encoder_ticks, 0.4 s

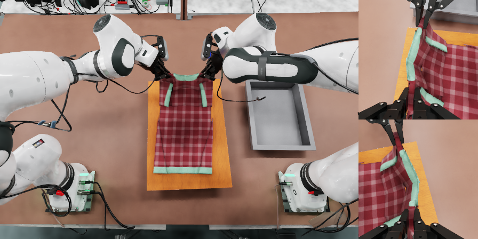R joints 35 1 9 -129 27 149 -58, 412 -75 246, 8 42 -91, 99 -16 1, 11. L joints 46 -7 -89 -130 -48 145 73, 408 82 249, 5 -49 -87, -99 -13 1, 12. Camera -89 22 1038, 35 1 -94, 0 -100 -1
2451,2064,2147,576,2359,3742,1391,11,2571,1963,1031,564,1507,3693,2883,12

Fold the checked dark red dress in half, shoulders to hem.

2463,1957,2172,507,2389,3722,1375,0,2300,1796,1301,512,1366,3580,2977,0
